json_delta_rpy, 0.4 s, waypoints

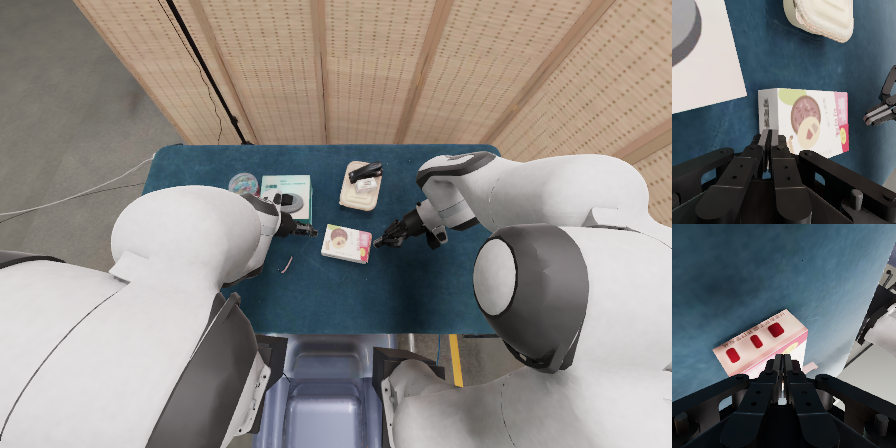R 395 -132 77, -34 71 -61, -80 12 59, 2. L 408 85 79, 12 -63 -76, -15 -77 62, 1. Camera 149 -20 833, 36 4 -93, 9 -100 0

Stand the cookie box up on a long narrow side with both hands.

{"right": {"position": {"x": -0.2, "y": 0.7, "z": -8.6}, "rotation": {"roll": -0.1, "pitch": 0.1, "yaw": 0.0}, "grip": 0.01}, "left": {"position": {"x": 0.4, "y": -3.6, "z": -10.8}, "rotation": {"roll": 0.0, "pitch": 0.2, "yaw": -0.1}, "grip": 0.01}}
